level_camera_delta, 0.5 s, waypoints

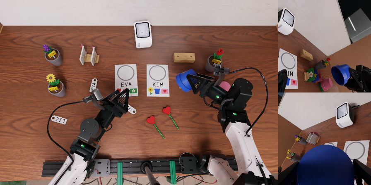R 232 690 308, -66 26 71, 65 68 35, 65. L -47 684 237, 52 0 86, 44 -86 -26, 92. Camera 926, 3 94 33, 100 -3 0

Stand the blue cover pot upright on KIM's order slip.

R438499500475501531459 L539478505497518472500
